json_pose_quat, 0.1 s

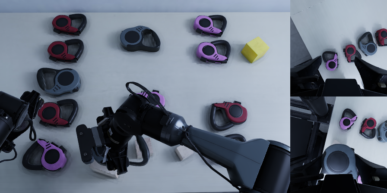R 154 91 166, -9 33 -94, 97 26 -1, 89. L 217 321 176, 18 29 -94, 89 -45 3, 98. Camera 1 5 851, 40 -2 -92, 0 -100 2
{"right": {"position": [0.154, 0.091, 0.166], "rotation": [0.140, -0.599, -0.782, -0.103], "gripper": 0.089}, "left": {"position": [0.217, 0.321, 0.176], "rotation": [0.079, -0.836, -0.520, -0.154], "gripper": 0.098}}

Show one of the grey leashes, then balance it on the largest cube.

{"right": {"position": [0.143, 0.120, 0.134], "rotation": [0.137, -0.600, -0.780, -0.111], "gripper": 0.049}, "left": {"gripper": 0.100}}
